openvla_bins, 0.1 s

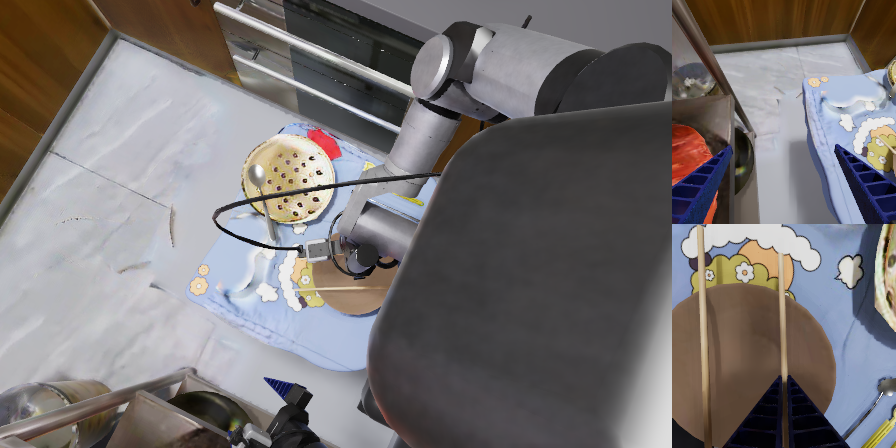R 33 58 1049, -17 21 96, -14 -97 18, 7. L -147 313 845, -66 -33 67, 55 -82 14, 103. Camera 1093, 0 -18 -98

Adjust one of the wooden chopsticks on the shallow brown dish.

128 128 127 128 128 128 44 128 128 128 128 128 128 255
